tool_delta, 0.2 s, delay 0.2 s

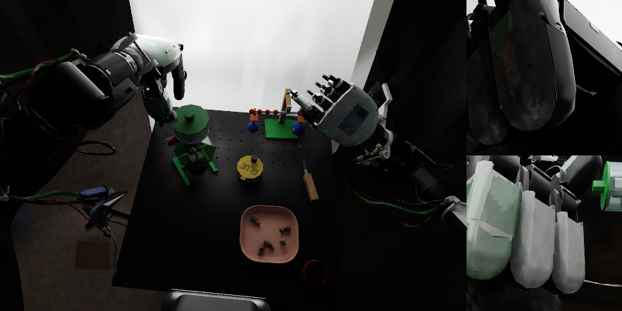R 139 490 409, -77 52 38, 54 84 -5, 31, tips 38 100 70, 40 44 75, 24 75 5, 40 72 -8, 55 71 -20. L -102 459 375, 49 87 -6, 17 -2 98, 33, tips 18 -102 81, 17 -42 83, 14 -73 18, 31 -74 7, 48 -74 -3. Camera 740, 1 86 51, 100 -1 0

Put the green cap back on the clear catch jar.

R522519463499502499505t500500500i500500500 L529483477499499498506t500500500i500500500
